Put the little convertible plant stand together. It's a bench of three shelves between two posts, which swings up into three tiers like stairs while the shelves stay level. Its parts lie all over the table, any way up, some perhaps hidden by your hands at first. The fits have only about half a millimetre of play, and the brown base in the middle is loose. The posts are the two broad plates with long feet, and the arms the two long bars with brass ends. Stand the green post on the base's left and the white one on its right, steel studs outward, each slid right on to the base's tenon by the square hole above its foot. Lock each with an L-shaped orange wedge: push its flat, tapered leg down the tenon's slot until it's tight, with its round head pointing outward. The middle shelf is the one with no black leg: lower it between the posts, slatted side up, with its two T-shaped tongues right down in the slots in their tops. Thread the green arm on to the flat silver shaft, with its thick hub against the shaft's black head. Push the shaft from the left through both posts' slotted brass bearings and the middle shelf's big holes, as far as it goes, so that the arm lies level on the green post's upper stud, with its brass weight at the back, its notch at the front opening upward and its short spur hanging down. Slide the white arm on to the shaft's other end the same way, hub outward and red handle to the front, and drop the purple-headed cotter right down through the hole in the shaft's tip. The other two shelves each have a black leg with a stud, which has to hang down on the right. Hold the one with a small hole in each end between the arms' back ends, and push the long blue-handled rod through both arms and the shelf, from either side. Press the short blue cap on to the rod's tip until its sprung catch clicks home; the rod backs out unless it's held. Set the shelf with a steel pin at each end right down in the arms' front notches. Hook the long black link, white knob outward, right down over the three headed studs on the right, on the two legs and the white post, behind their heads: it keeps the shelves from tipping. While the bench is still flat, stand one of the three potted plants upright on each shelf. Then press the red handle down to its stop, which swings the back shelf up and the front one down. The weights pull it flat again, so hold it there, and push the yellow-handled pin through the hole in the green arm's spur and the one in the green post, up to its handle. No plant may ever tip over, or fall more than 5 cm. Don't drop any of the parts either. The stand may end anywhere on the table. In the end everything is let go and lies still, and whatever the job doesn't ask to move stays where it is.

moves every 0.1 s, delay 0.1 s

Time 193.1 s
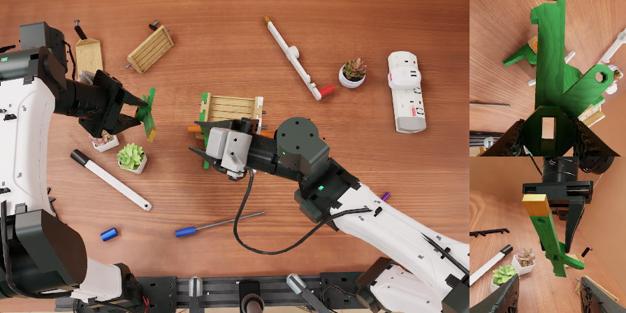C573 R478656309406515531522458588040 L455669323561577516541452577029

R500488505503502502500 L525493489492493489490
R500488505503503502500 L521495489493494491490
R500489504503502501500 L519495489493495492490
R500493503502502501500 L518496489494496492490
R500495501 L517497489495496492490
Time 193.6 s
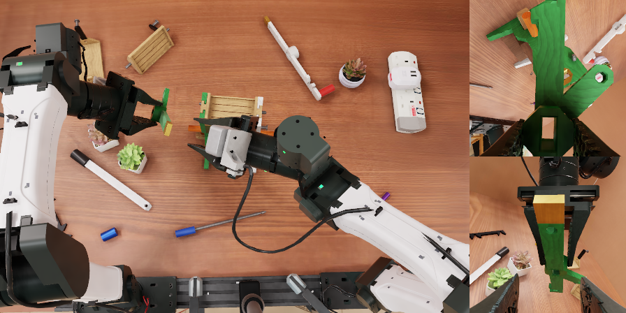C573 R477653310406513533524456587040 L462667322566574515532454583029

L516497489495497493490
L514497489495498494490
R500498499 L510496492497498495490
R500498498 L506495494499498497490
R500498498 L506495494499499497490
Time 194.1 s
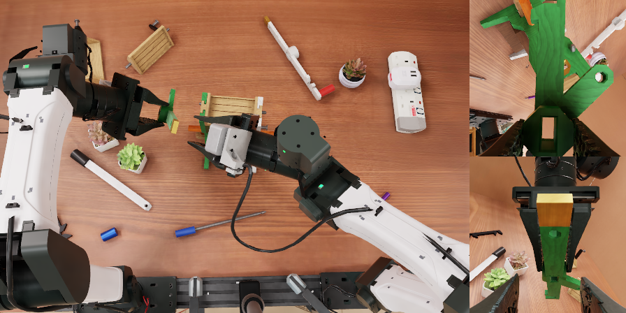C573 R478653311407513534525456586040 L464666321567572516529455585029

R500498498 L505496494
R499499499 L506496495
L506496495
L505497495
L505496495
L505497495
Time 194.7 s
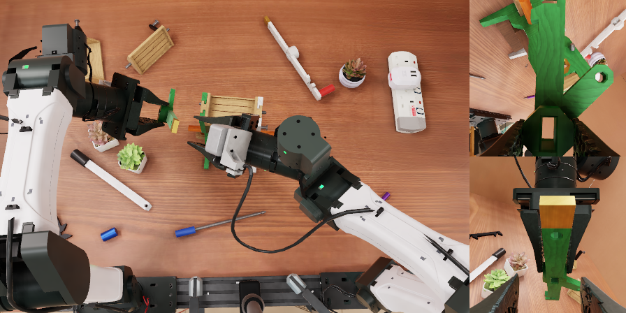C573 R478653310407513534525456586040 L464666321568572516528455585029

L504498495
L503501496
L501503497
L500503499
L500502500
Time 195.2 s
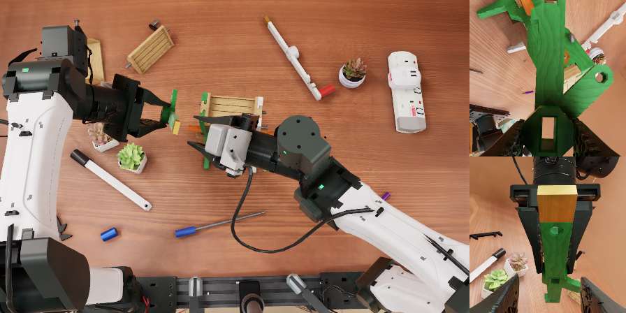C573 R478652310407513534525456586040 L465664320569570516527454585029

L500502500
hold
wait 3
R497501501
R495501503
R493502505
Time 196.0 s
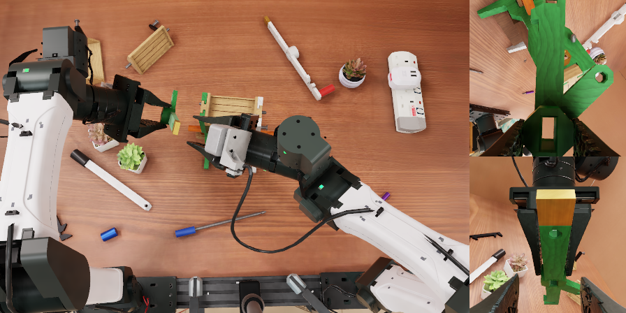C573 R477651310406512533525455586040 L465665320569570515527455585030

R492505506
R492506506
R492505506
R492504506
R492505506
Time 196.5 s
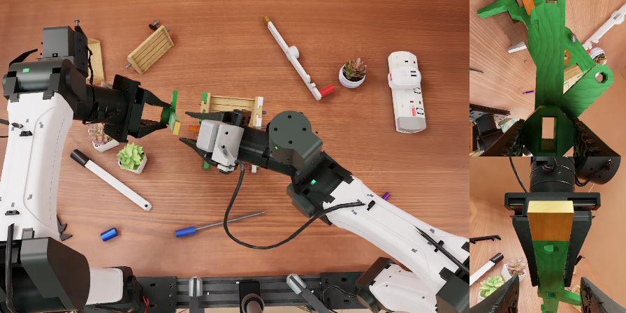C573 R474651312406512533525455586040 L465665320569570515527455585030

R492506506
R494507505
R493507505
R493506505
R492506505
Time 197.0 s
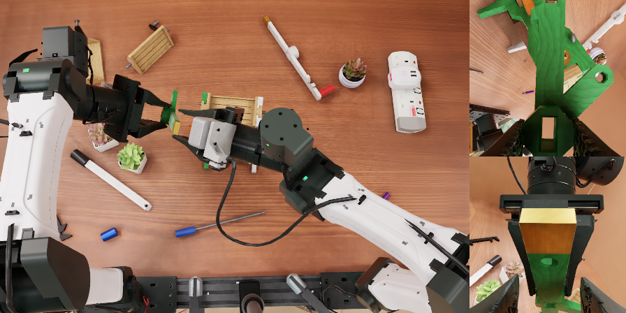C573 R470651313406512533524455586040 L465665320569570515527455585030

R494507505
R493507505
R492507505
R494506504
R497506503
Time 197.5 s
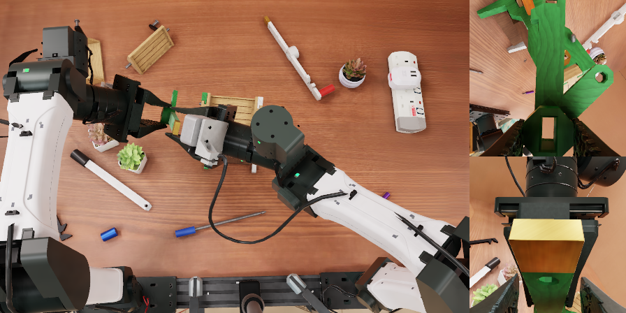C573 R468652314406512533524455586040 L465665320569570516527455585030

R499506503
R499506503
R499506503
R500505502
R500503501
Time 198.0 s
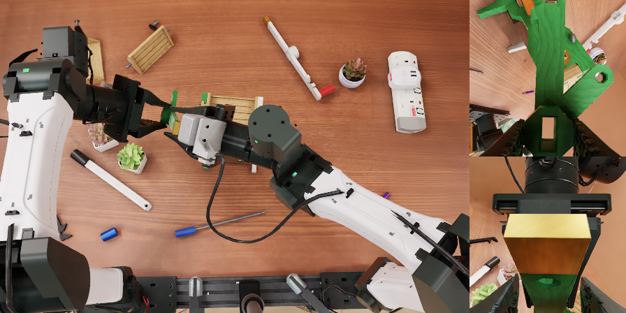C573 R468653315407513533525455586040 L465665320569570516527455585030

R500502501
hold
hold
hold
hold
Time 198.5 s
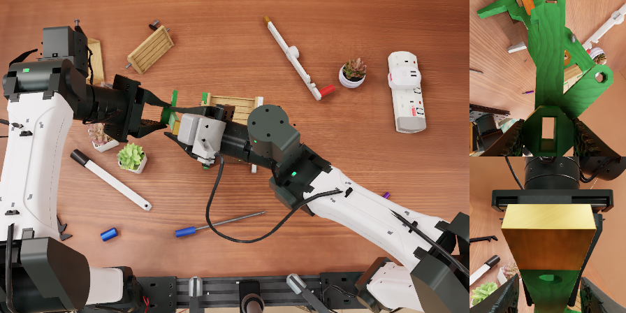C573 R468653315407513534525455586040 L465665320569570515527455585030

R501500500500500500460
R501500500500500500460
R501500500500500500482
R500500499500500500482
R500500499500500500482
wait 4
L500500500501500500515
L500500500501500500515
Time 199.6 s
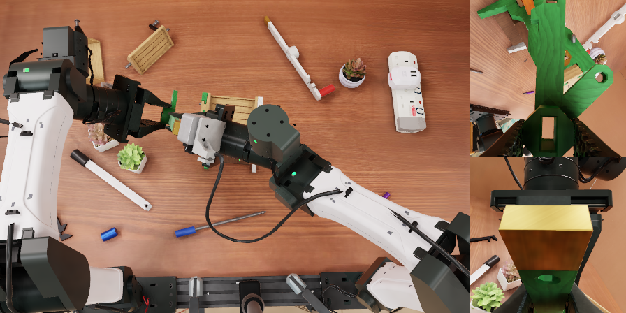C573 R468653315407513534525455586020 L465665320569570515527455585030

L500500500500500500513
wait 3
L497500502
L495501506499499500500
L486493505
L478483504501498500500
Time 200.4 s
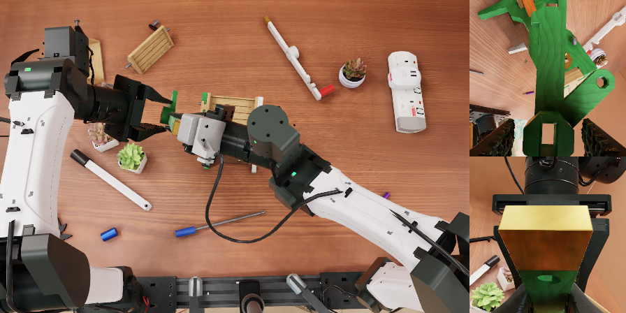C573 R467653315407513534525456586020 L465666320570571513527458587043

L472472505505499500500
L471469505508500500500
L483478504508502500500
L494486504508503500500
L502490501507503500500
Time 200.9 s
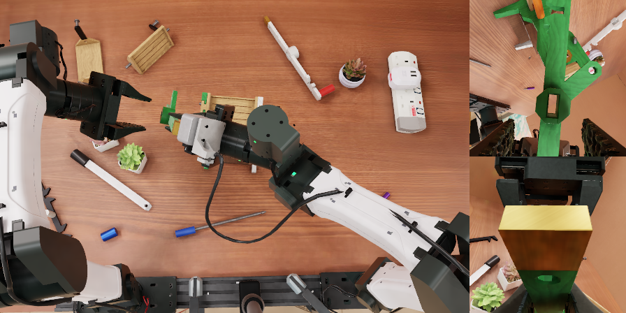C573 R467653315407513534525456586020 L457660318569571514525458587043

L502491501506502500500
L501491501505501500500
L500491500504501500500
L500491500505501500500
L500491501505501500500
L500491501505501500500
L500491500504501500500
L500492501504501500500
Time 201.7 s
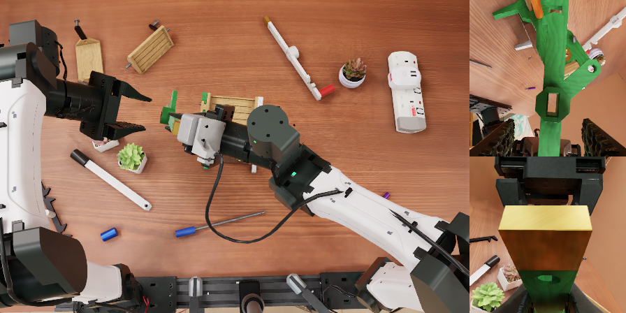C573 R467653315407513534525456586020 L457659318569571515526456586043

L500493502503500500500
L500496501
L499498501
L499499500
hold
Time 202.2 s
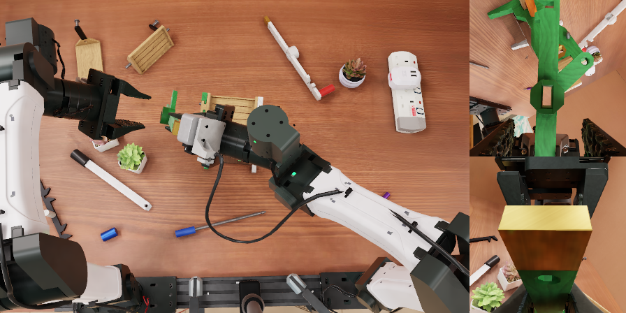C573 R467653315407513534525456586020 L458657319569570516527454585043

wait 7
L500501500
L499502500
L490508501499501504500
L482514502498501507500
L470522503497503511500
L461531505495503514500
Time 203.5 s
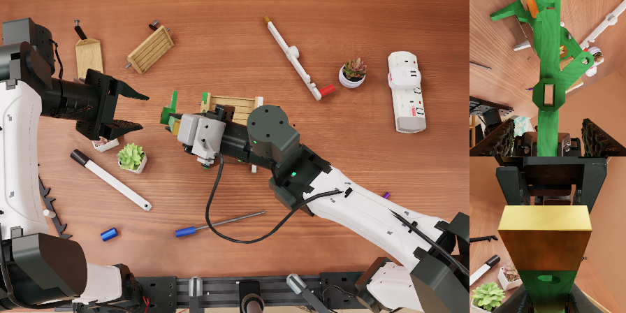C573 R467653315407513534525456586020 L455658318567573515529456585043

L457536504494505515500
L455537503494506516500
L454536502494506517500
L454535501494507517500
L454535500493507517500
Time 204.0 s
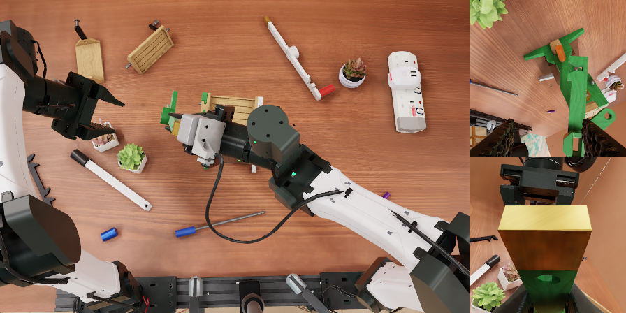C573 R467653315407513534525456586020 L440669320555583508539467586043

L453536500493507517500
L453536499493506517500
L465527499494505513500
L464526499494505513500
L460528501494505514500
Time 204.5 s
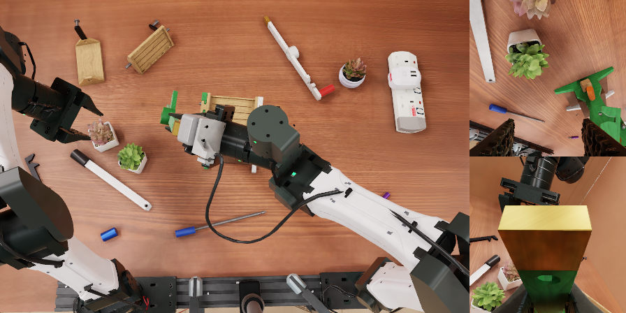C573 R467653315407513534525456586020 L425678320541591499548479585043

L454534500493505516500
L464528499494504512500
L465528497493504512500
L461529498493505513500
L455535499492505515500
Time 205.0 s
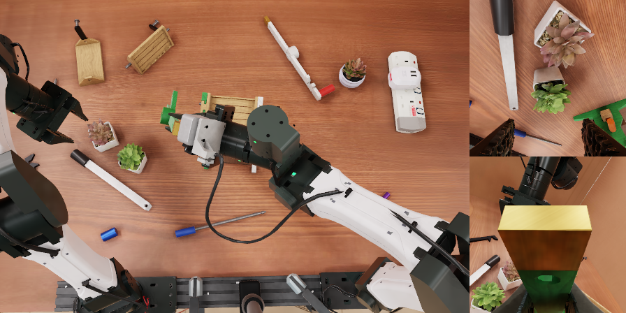C573 R467653315407513534525456586020 L413687321528596494553490584043

L463543494492505513500
L473545490492504511500
L484544483490503507500
L489542480489502504500
L491535482490502503500
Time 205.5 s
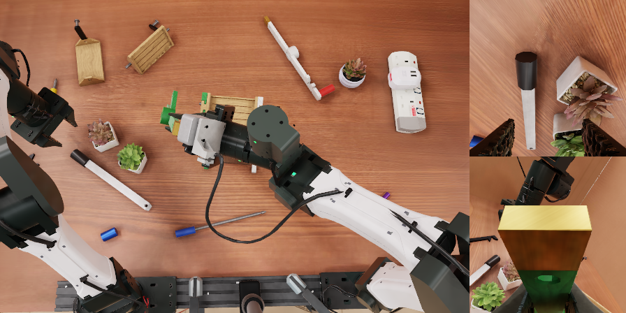C573 R467653315407513534525456586020 L406698322518598491557497582043

L495531484491502503500
L498529486492502502500
L500528487493502502500
L502526487493502501500
L502525487493502501500
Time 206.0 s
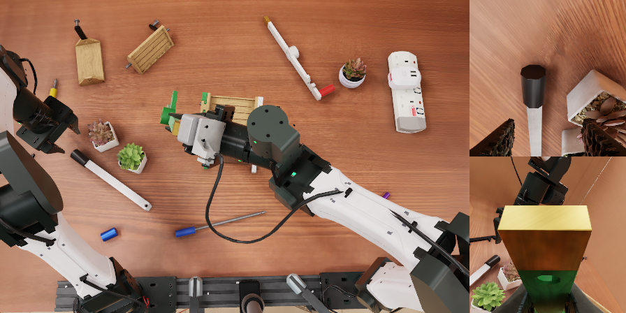C573 R467653315407513534525456586020 L406703321517598490557498582043

L502523487493502501500
L499518489494501501500
L497514492495500501500
L497513492495500501500
L497513492495500501500
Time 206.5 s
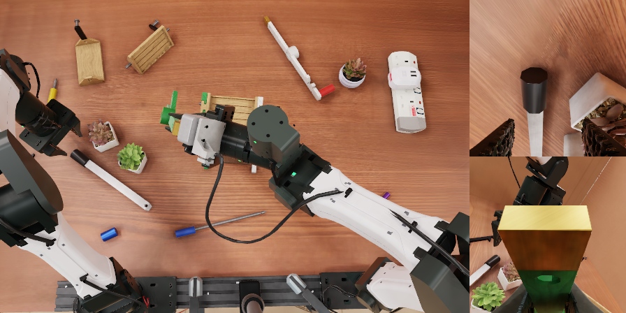C573 R467653315407513534525456586020 L406705320517598490557499582043

L497513493495501501500
L498513493495501501500
L498513493495501501500
L498513493495501501500
L498512493496501501500
L499508494497500501500
L500505495
L500503497
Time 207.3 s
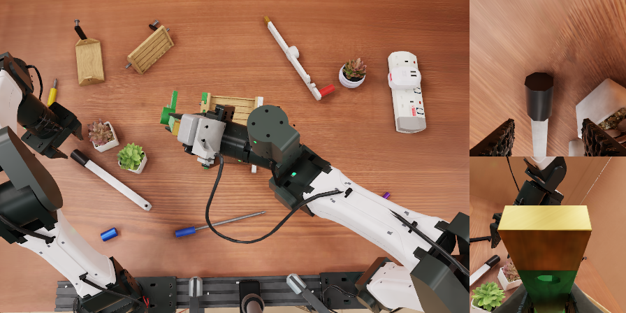C573 R467653315407513534525456586020 L405708319516598487558502582043

L500502498
hold
hold
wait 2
L500503499
L500505498
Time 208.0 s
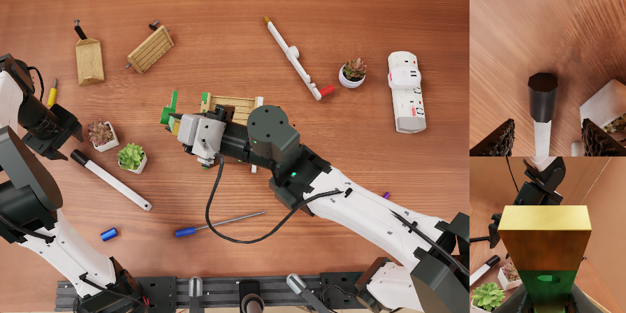C573 R467653315407513534525456586020 L405709319516598486558502582043

L500507497
L499507497
L498507497499499500500
L498508496
L497507497
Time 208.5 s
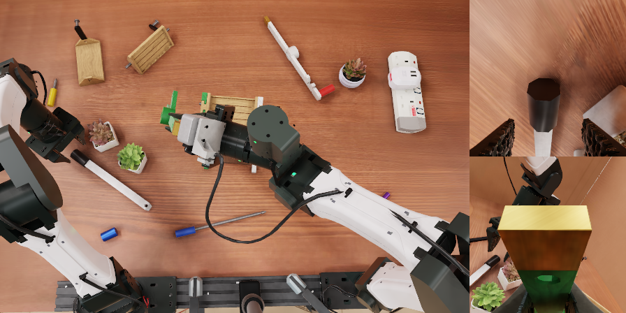C573 R467653315407513534525456586020 L406712318516598486558503581043

L498506497
L499507498
L500508497
L500507497
L500507497
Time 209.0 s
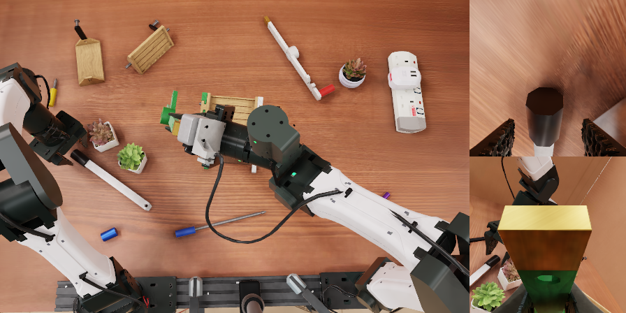C573 R467653315407513534525456586020 L406715317516598485558503581043

L500507498
L500508498
L500507498
L500507498
L501507498
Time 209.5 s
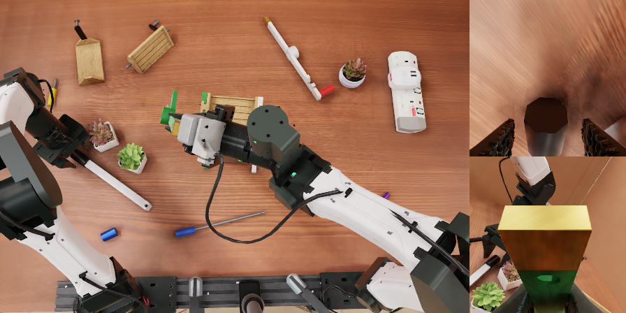C573 R467653315407513534525456586020 L406718317516598485558503581043

L500505498
L500502499
hold
hold
hold
L500500500500499500460
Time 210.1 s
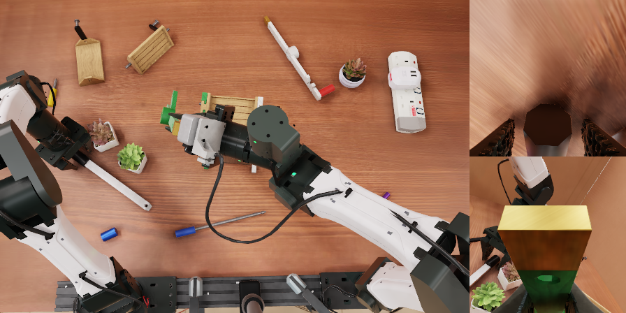C573 R467653315407513534525456586020 L406719316516598485558503581043

L499499500500499500460
L500499500500500500478
L500499501500499500477
L499499501500499500477
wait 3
L499499502
hold
L499500502
L500500502
L500490502
L500480501
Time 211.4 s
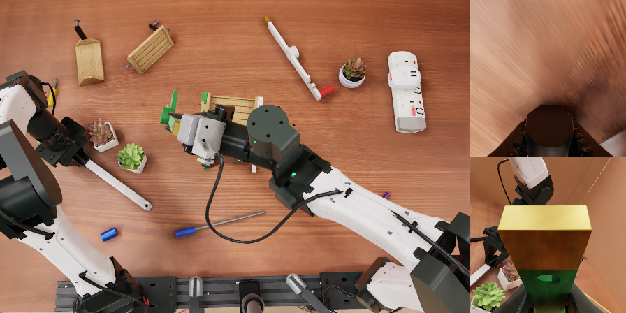C573 R467653315407513534525456586020 L406719316516598485557503582023

L499471502
L498466504503502501490
L498471506505502502490
L497477507506502502490
L498481506505502502490
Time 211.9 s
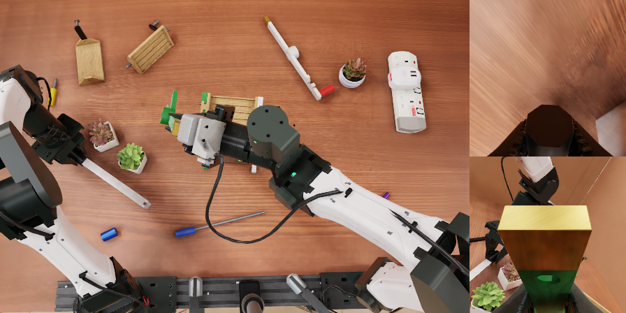C573 R467653315407513534525456586020 L407714315517597482556505582023

L498483505505502502490
L499485504505502502490
L499485504505502502490
L499487503504502501490
L500492502502502500490
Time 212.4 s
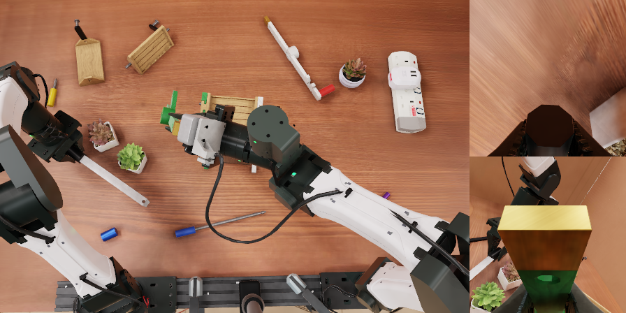C573 R467653315407513534525456586020 L406710316516598485556503582023

L500497501
hold
hold
hold
R503497501501501501490 L499500500500499499490
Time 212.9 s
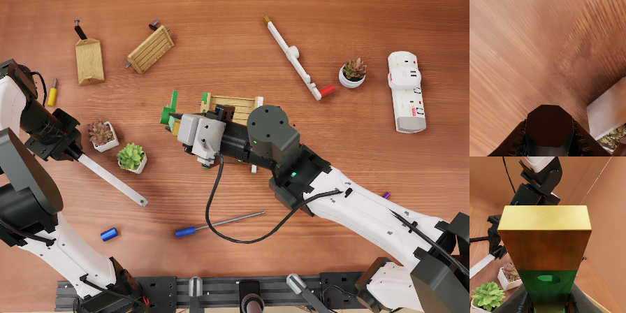C573 R467653315407513534525456586020 L406710317516598485558503582023

R505493502 L498501499501498499490
R506483503 L500491500503497497490
R506475505500502501490 L501482500505497496490
R505459506496501502490 L510472501511497491490
R505441509493500503490 L517466503516497488490
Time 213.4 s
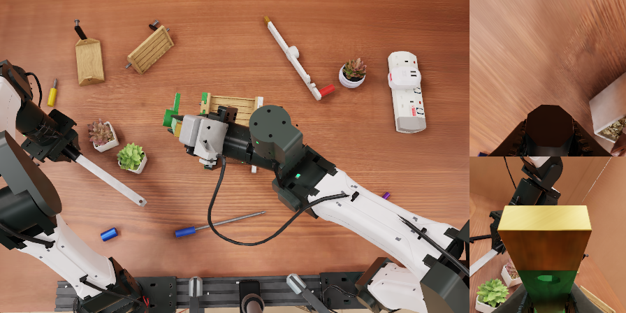C573 R469652314407518533523458588020 L406705316519598489556499583023

R507440515487501505490 L522468505519497485490
R507447517483501505490 L525475504520498483490
R508458516479500504490 L528483503519498481490
R508463515477500504490 L528485504519498480490
R508474513476500505490 L529483505520499480490
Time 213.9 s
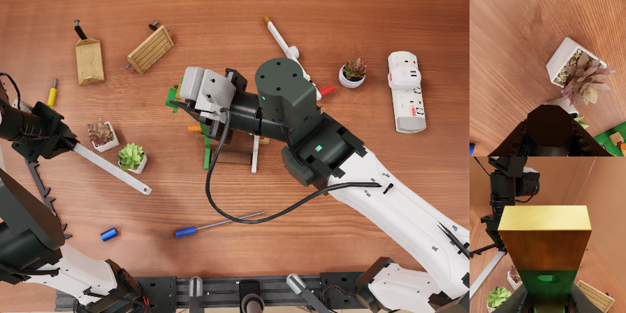C573 R474633319409525533527478594020 L411692318532593516551469580023

R509487511475501504490 L528481506520499480490
R513505505474501503490 L528479506521499480490
R516514500474502503490 L528479506521498479490
R517518499474502503490 L528479506521498479490
R519522497473502502490 L528478506521498478490
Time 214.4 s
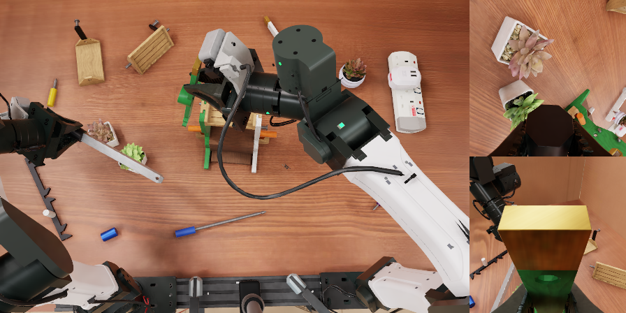C573 R480635322410532528532508594020 L418683321546578542541439568023

R519523495473502502490 L528477505520498478490
R519522493473503503490 L528476504520499477490
R514524482476502503490 L525480502515499479490
R509527472478500503490 L521485500510499481490
R505523471482499502490 L516491498506499484490
